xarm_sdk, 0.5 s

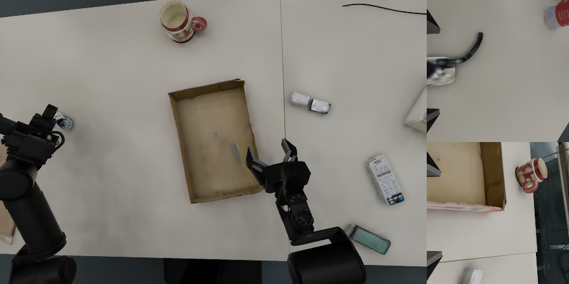R 416 -254 107, 77 27 -58, 21 -96 -16, 85. L 499 424 71, 34 51 -79, 84 -55 0, 84. Camera 447 -197 739, -3 13 -99, -2 -99 -13
right.set_servo_cartesian([416.2, -253.9, 107.4, -164.2, -52.8, -0.4])
right.set_gripper_position(676)
left.set_servo_cartesian([498.7, 423.7, 71.0, 179.8, -37.8, 56.7])
left.set_gripper_position(671)

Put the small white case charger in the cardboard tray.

right.set_servo_cartesian([517.3, -261.5, 106.1, -178.9, -59.8, 26.2])
right.set_gripper_position(677)
left.set_servo_cartesian([498.7, 423.7, 71.1, 179.8, -37.8, 56.8])
left.set_gripper_position(676)
